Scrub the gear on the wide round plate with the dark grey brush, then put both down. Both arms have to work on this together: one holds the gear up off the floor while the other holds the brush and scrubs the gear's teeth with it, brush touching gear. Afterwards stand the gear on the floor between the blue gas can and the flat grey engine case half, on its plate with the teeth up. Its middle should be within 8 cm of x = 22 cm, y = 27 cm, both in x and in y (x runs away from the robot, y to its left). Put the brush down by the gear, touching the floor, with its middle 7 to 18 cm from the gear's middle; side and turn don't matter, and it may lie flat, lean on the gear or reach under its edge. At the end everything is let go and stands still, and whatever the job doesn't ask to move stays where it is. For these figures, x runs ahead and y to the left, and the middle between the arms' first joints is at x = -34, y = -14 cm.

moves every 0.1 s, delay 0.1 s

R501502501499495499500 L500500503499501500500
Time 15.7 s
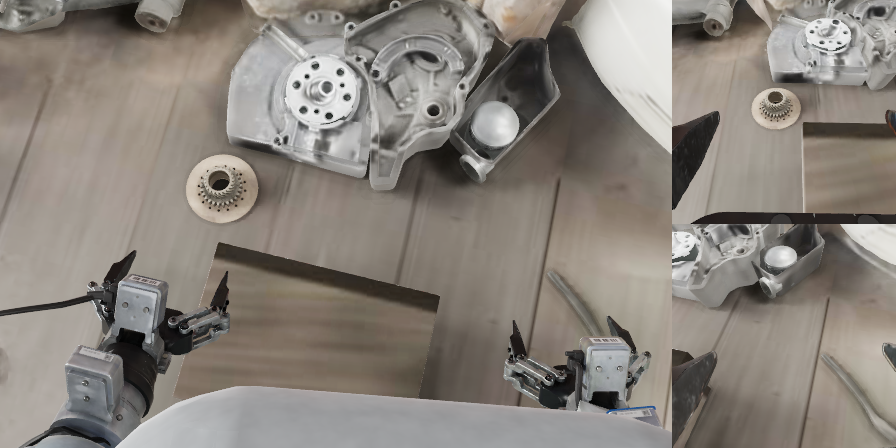C573 R562745300496560580600501504102e578665157 L461739314520555581597498477102e422667170

R501503502498490498500 L500500506
R505505504497485497495 L499499510499502502500
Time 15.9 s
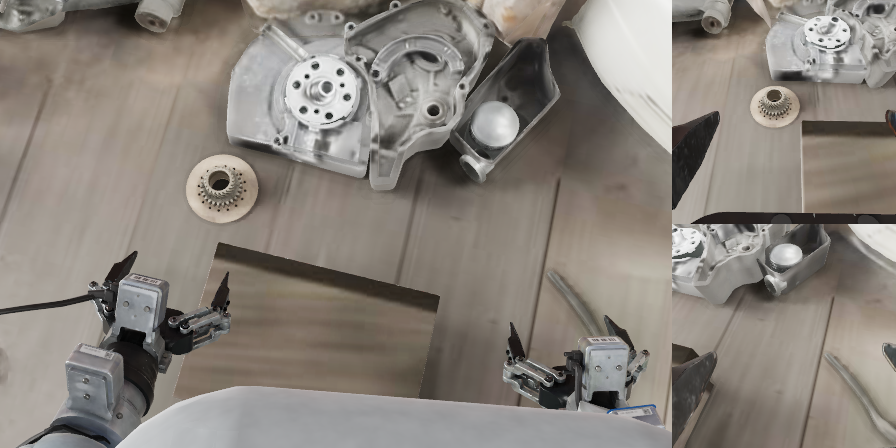C573 R562746300492561579600501509102e581665157 L461739314520556580597498477102e422668170

R505506505497483497495 L499500512498503502500e482508516
R507507506497482496492 L499499514498503502494e479509518
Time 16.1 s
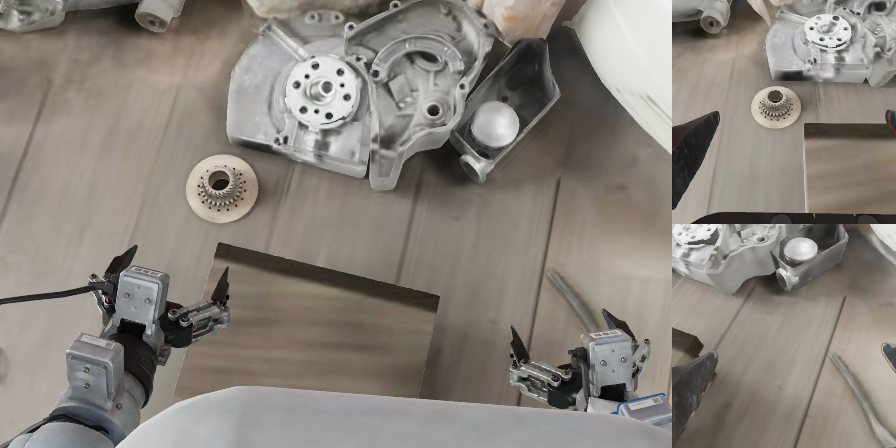C573 R562747300484563576598500521100e588665160 L461739316521557579597499475102e420669173

R506508506497481496495 L500499514498503502494
R507507506497481496493 L501500513498503501493
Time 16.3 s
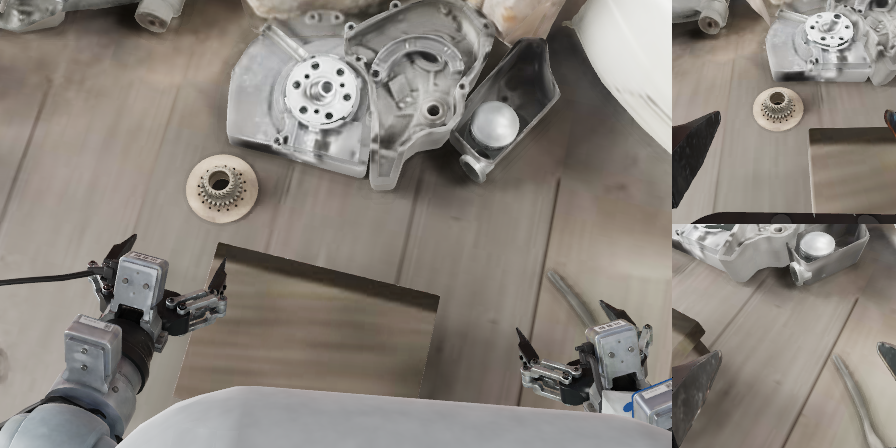C573 R562748301475565572594499534096e597664165 L461740319521559578596500474099e417671176

R507507506496481495495 L500500513498504501500
R507507506496481495493 L498501513498503501500
